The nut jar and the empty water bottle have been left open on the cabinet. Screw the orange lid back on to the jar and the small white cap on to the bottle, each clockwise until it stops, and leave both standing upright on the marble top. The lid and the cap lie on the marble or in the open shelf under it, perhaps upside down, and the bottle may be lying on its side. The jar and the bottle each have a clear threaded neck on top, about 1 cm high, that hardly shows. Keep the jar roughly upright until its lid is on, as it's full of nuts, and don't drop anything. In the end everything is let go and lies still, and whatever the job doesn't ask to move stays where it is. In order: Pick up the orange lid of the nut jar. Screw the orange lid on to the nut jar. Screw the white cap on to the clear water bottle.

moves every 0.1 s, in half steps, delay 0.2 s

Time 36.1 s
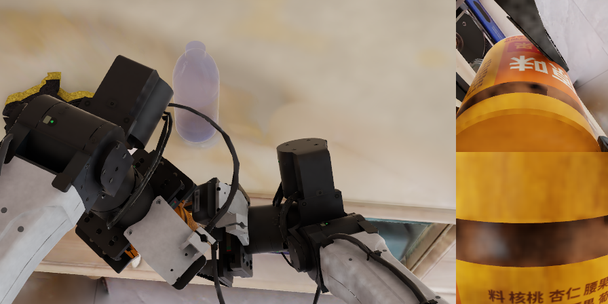C559 R489677323404528501497487599074 L487663320523596514433526430073

R499500491 L497504488501524504500
R499500491 L497504488501520504500
R499500491 L499504491501518504500
R499502491 L499504491499516503500
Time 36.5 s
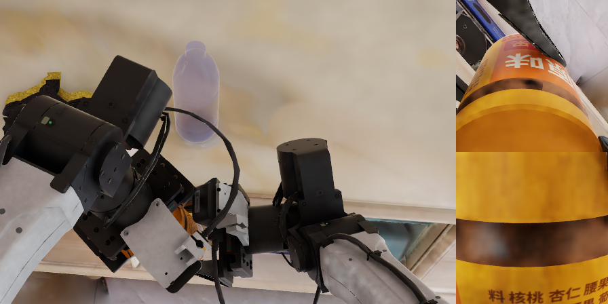C559 R489676322404528501497487599074 L487663320523596514430526433073

R499502491 L499504491499516503500
R499502491 L499504491499514503500
R499502491 L499504491499514503500
R500502493 L499504491499512503500
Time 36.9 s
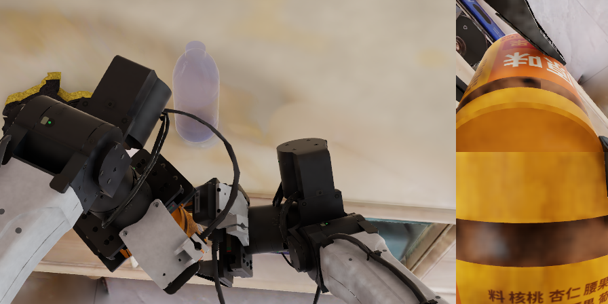C559 R489676322404528500497487599074 L486662320523596514429526435073

R500500493 L499504491499512503500
R500500493 L499502491499512503500
R498500494 L500502493499510503500
R499498496 L500500493501510502500
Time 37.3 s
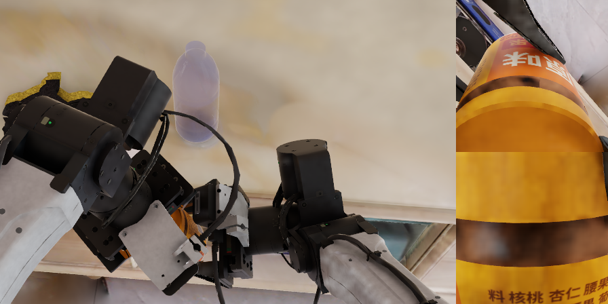C559 R489677322404528500496487599074 L486663319523596513428526435073

L501500494501510502500
L501500497501510502500
L501500497501510502500
L501500497501510502500
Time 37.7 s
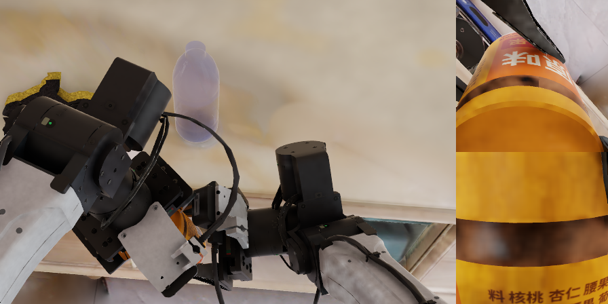C559 R489677321404528499496488599074 L486663319523597513428525435073

L501500497501508502500
L501498497503510501500
L501500497503508501500
L501500497501508502500
L501500497501508502500
L502500499501508502500
L502498499501506502514
L501496497500504500500
R502502506 L502494503
R504512517504508492490 L507492510501488494495
R505516521505512489490 L510492510500484493495
